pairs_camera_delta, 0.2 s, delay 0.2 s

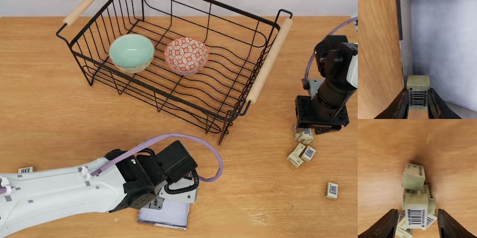R 304 24 753, 0 51 86, 100 7 -5, 41. L -56 132 718, 3 9 100, -14 99 -8, 19. Camera 721, 0 -49 -87

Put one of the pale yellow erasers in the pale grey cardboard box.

R: position x=+0 y=+0 z=+0 grip=-28 | L: position x=+0 y=+0 z=+0 rotation rx=-0.1 ry=+0.1 rz=+0.3 grip=+15
